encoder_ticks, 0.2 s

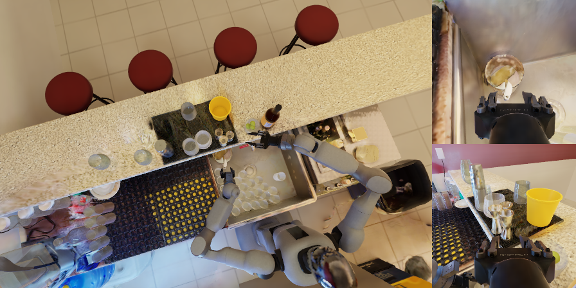R joints 58 66 -87 79 114 -26 -17, 638 100 724, 44 76 -48, 86 -51 -1, 45. L joints 20 -28 35 -107 -104 41 -44, 541 230 293, 52 -11 -85, -23 -97 -1, 56. Camera 449 338 1949, 17 -5 -98, -29 -96 0
2712,2796,1063,2945,3346,1757,1852,45,2273,1724,2452,832,860,2520,1544,56

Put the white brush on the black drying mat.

2713,2815,1060,2925,3349,1754,1846,44,2189,1716,2546,864,826,2521,1556,55
